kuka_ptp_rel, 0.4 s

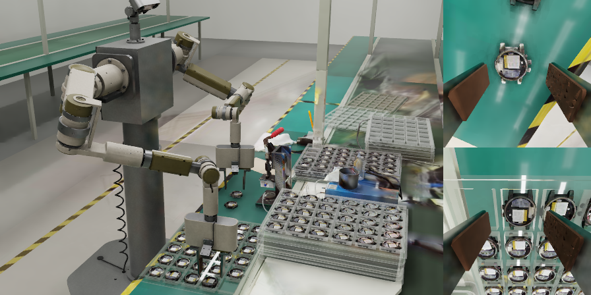R joints -21 32 -92 -102 -73 -56, 482 -490 52, 0 0 -100, -100 -4 0, 59. L joints 29 72 -103 -61 87 -14, 351 109 46, 0 -1 -100, -95 -32 0, 65. Camera 946 -1677 896, -32 88 -34, 94 34 0

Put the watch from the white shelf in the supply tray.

R: PTP_REL {A1 -0.26, A2 2.21, A3 -4.22, A4 -2.12, A5 -1.24, A6 6.69}
R: GRIP(67.0)
L: PTP_REL {A1 2.91, A2 -0.11, A3 3.15, A4 2.63, A5 -1.39, A6 5.48}
L: GRIP(57.0)
